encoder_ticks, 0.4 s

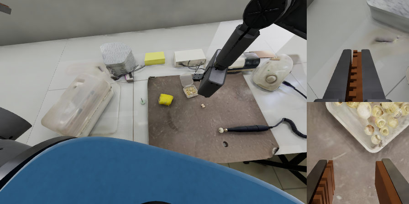R joints 22 90 -57 99 94 -22, 421 -106 84, 3 3 -100, 98 -19 2, 21. L joints -81 14 -109 -107 114 -6, 372 480 365, 65 0 -76, -40 -85 -33, 0. Base. Head 15 66. Camera 147 17 486, 39 15 -91, 24 -97 -6
2303,3073,1402,3172,3114,1800,21,1131,2211,803,827,3341,1978,0,0,0,2048,2213,2798

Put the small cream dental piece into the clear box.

2291,3027,1327,3168,3116,2040,21,1131,2211,803,827,3341,1978,0,0,0,2048,2213,2797
